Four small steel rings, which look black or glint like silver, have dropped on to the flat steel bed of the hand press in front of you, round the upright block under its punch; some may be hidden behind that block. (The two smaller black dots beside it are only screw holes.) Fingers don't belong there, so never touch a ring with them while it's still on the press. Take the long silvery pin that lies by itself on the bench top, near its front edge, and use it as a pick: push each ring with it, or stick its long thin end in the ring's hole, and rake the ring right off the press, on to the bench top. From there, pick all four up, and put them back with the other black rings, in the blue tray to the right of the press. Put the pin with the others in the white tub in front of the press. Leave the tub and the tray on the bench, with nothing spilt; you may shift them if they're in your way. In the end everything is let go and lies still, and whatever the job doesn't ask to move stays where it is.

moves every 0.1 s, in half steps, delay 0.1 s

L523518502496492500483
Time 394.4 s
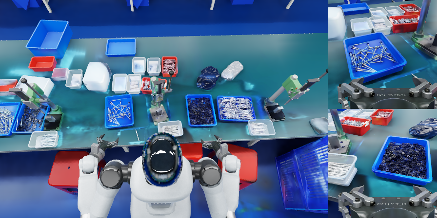C561 R580815361476559577596501529102e576771216 L412811362521557579597500475102e412765213

L545538505489482500483
L566538507489480496488e508518507
L567536509491482496480e499520513
L567540505487484499483
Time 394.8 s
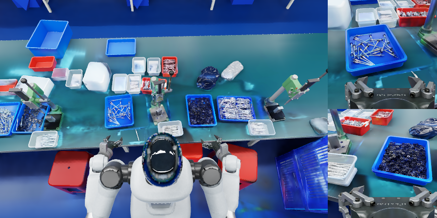C561 R580815361476559577596501529102e576771216 L421820363509564576599498490081e412769216

L566538507490482498488
L568542503489482500480
L567544505488482497483e445546573
L564544506488484497488e467558579
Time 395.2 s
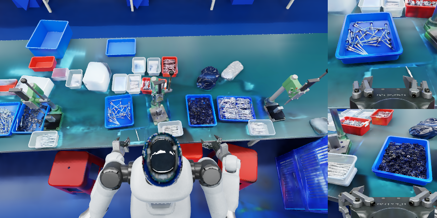C561 R580815361476559577596501529102e576771216 L433829364498570571600498506056e405776225

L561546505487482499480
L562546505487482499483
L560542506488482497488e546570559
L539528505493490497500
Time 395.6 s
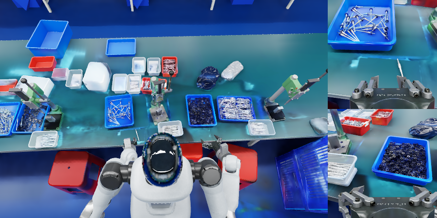C561 R580815361476559577596501529102e576771216 L444837365488576564598499520037e407788238

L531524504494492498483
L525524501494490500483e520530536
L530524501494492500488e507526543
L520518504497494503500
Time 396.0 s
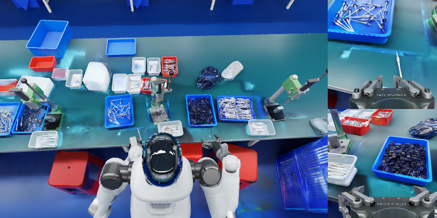C561 R580815361476559577596501529102e576771216 L450842366485579560596499526021e412795245

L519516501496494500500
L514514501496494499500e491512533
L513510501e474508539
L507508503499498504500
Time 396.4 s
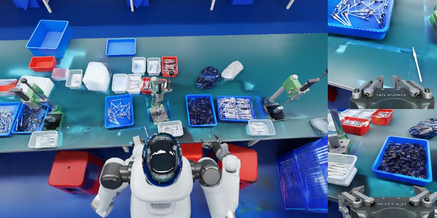C561 R580815361476559577596501529102e576771216 L453844366483580558595499530020e413798250

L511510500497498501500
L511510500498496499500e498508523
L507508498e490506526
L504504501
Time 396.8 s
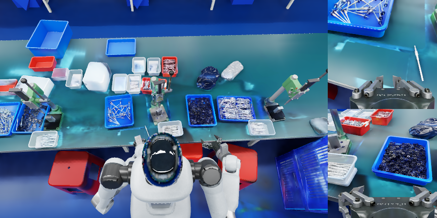C561 R580815361476559577596501529102e576771216 L455845366481580557595499533020e412799254

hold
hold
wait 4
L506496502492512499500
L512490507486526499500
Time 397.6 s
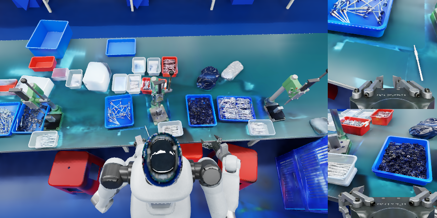C561 R580815361476559577596501529102e576771216 L457847365484583554596500528020e409799258

L508480518489528500500e444496566
L510480517489528500500e409482600
L520482521486526499500
L528482526484524498500
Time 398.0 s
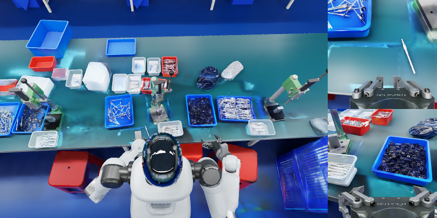C561 R580815361476559577596501529102e576771216 L460844367496589546600500508020e397795277

L535492531486504499500e358346799
L531500531488484502500e384310831
L501510524490478509500e436332761
L479516526493470512500e483356700
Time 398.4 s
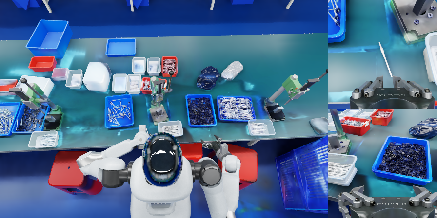C561 R580815361476559577596501529102e576771216 L471842371501592539600496508020e386780313

L489512528498472510500e518400638
L512508520500482504500
L512504509500492500500
L508504507500492500500
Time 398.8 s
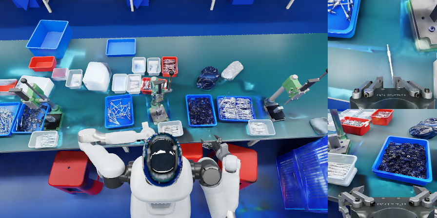C561 R580815361476559577596501529102e576771216 L470844375491592537597500523020e387763338

L510504506500488500500e521474539
L514502508500490500500e524472542
L512502509500492500500
L512504509500490500500
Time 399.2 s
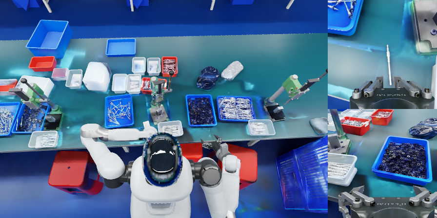C561 R580815361476559577596501529102e576771216 L472845376488593536595500531020e391759344

L510504506500490500500e522480530
L509500506
L505500504
Le503490508
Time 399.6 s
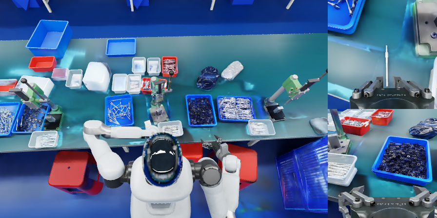C561 R580815361476559577596501529102e576771216 L473845377486593535594501535020e393757347

Le503490508
L504498501
L504500500
L504500501
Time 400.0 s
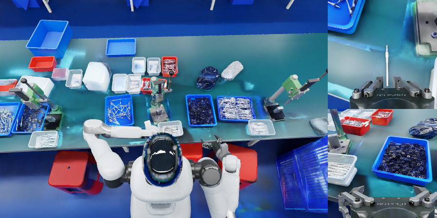C561 R580815361476559577596501529102e576771216 L473846377486593535594501535020e394756348

hold
hold
hold
hold
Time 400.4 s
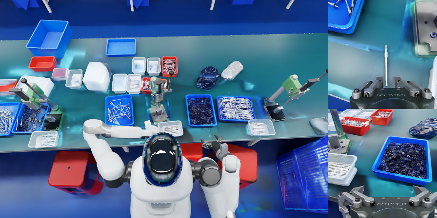C561 R580815361476559577596501529102e576771216 L474846377487593535594500535020e394756348

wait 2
L498504499
L497510501
L495510502e504472517
L493512502e505464521
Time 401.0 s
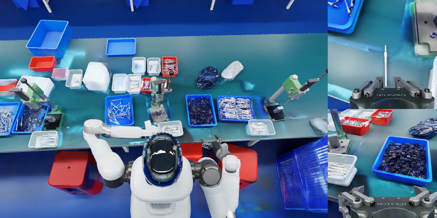C561 R580815361476559577596501529102e576771216 L473847377487593534594500535020e394755349

L493508506
L495510502
L497510503e506476513
L496512500e508470518
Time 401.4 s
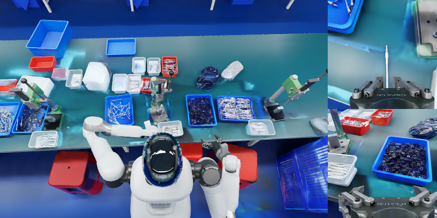C561 R580815361476559577596501529102e576771216 L473849377487593535594500535020e395751351

L494508504
L497510503500500500495
L499512502500500500495
L497512501e510480513
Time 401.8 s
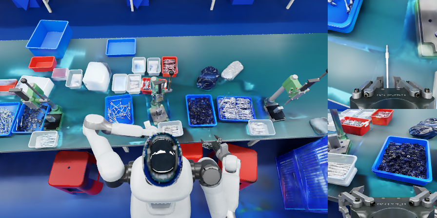C561 R580815361476559577596501529102e576771216 L472851378487593535594500535017e396748353

L497512501e511476515
L495508507
L496510500
L500500500
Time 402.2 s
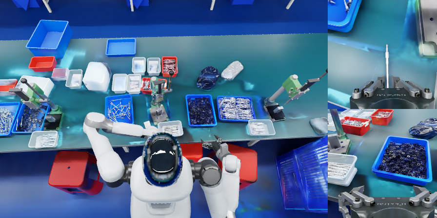C561 R580815361476559577596501529102e576771216 L472852379487593535594500535016e397746355

hold
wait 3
R477500504507488492494 L498502499500500500484
R453498509514474486494 L498502499500500500484
R437502507515470484490 L500500500500500500492
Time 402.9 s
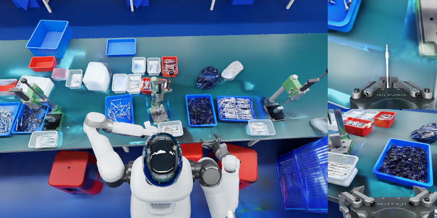C561 R575814363472556578593493537098e578770216 L472852379487593535594500535002e398745355

R439504506515470484493e536478501 Le507484509
R439504506517470485491e541482505 Le508480512
R442506505515470484494
R442506505515470484491
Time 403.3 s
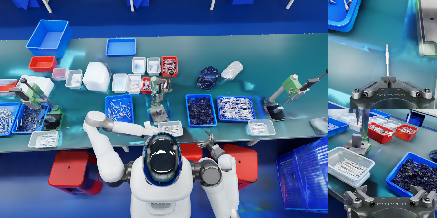C561 R565814364463551578582479552089e583768217 L472852379487593535594500535002e398744356

R442502510517470485494
R441500513517470485491 L500476500504510500498
R441498513517470483493 L500454500507518498498e482452502
R441496513517470483490 L502452494510524497498e477450498
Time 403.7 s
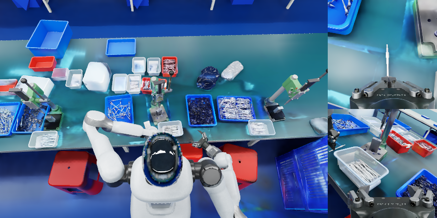C561 R551815366451546574563460567078e591768222 L472848379489592539596499529002e396740355

R442498511517470485493 L501462492510528497498
R443498514519470486491 L499474487510528497498
R443498514519470484494 L500476489512528498498
R441498513517470483491 L501480486510530497498
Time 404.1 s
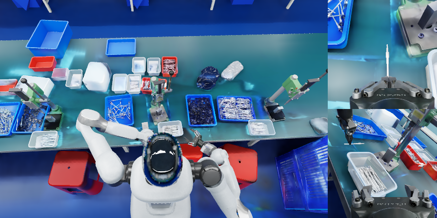C561 R540815368441544568542445572067e599771229 L472841378499588547600496509002e391733353

R441496513517470485494 L501480487510530497498
R441496513517468485491 L497482486512528498498
R442498511517468483494 L499484487512528498498
R443496514519470484491 L500486485510530497498
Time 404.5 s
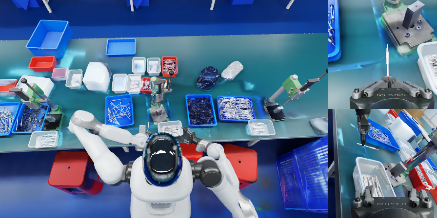C561 R528814371432544559519432571057e605776240 L473837377512583554599494487002e384728348

R441496513517470483493 L499484487510530497498
R441498513517470483491 L497484486509528499498
R441496513519468484494 L498484488512528498498
R442498511517468483491 L498484488512530498498e456488448
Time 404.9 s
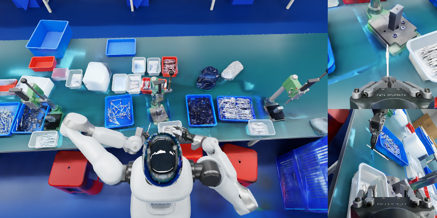C561 R516814373426545549495423563047e609781254 L473834375526578557593495464002e377724341

R443496514517470483493 L494488487509528499498e456488444
R443494514519470484491 L498484488510528497498
R443496514519470484494 L498484488510528497498
R441496513517470485491 L495486490510528497498
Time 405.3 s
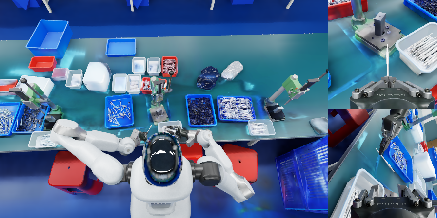C561 R504814375422549538472418549037e610787270 L473831373539573556583498444002e369721331

R438494514517470485493 L497484492512528498498
R442496516519470484491 L494492498506514500498
R447498515519470486494 L496500499e491502486
R468500511510482491500 Le495506491
